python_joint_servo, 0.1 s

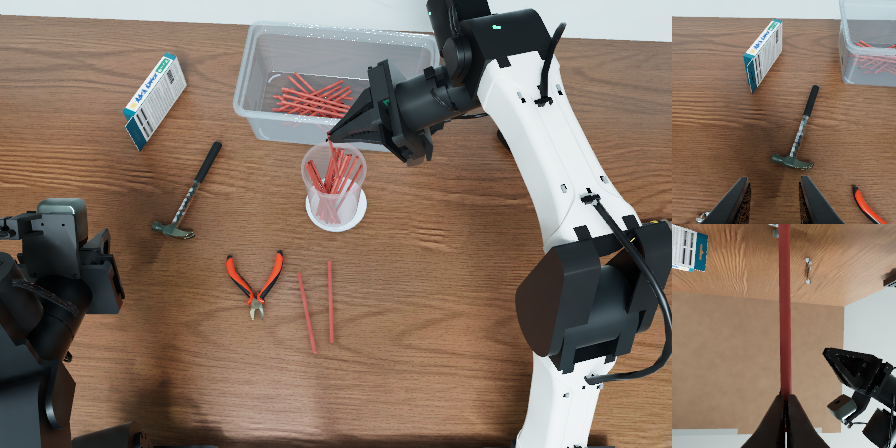R joints 17 121 118 -75 -59 101, 379 7 265, -12 86 -50, -98 -17 -6, 3. L joints 15 33 35 -32 14 8, 247 286 233, 88 2 -48, 2 -100 0, 23. Camera 1 -2 858, 40 1 -91, 4 -100 0
right.servo_j([0.292, 2.104, 2.067, -1.317, -1.029, 1.764])
right.gripper.move(0.003)
left.servo_j([0.253, 0.584, 0.605, -0.554, 0.238, 0.144])
left.gripper.move(0.023)

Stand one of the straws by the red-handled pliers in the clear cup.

right.servo_j([0.271, 2.118, 2.072, -1.260, -1.128, 1.892])
right.gripper.move(0.000)
left.gripper.move(0.024)
